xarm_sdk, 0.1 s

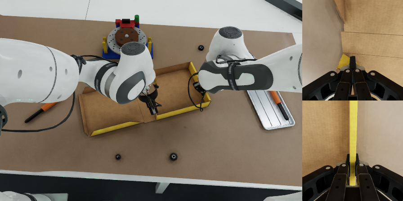R 497 -234 29, -1 -1 -100, 35 -94 0, 10. L 387 -14 41, -8 -21 -97, 93 33 -15, 0. Camera -9 7 837, 49 -1 -87, 4 -100 4
right.set_servo_cartesian([496.6, -234.2, 28.8, 179.9, 0.7, 20.3])
right.set_gripper_position(93)
left.set_servo_cartesian([387.0, -13.7, 40.7, -171.5, 9.7, 111.2])
left.set_gripper_position(0)

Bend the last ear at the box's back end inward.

right.set_servo_cartesian([492.5, -232.3, 28.9, 179.7, 0.0, 19.6])
right.set_gripper_position(0)
left.set_servo_cartesian([391.2, -0.6, 62.6, -172.2, 7.9, 110.5])
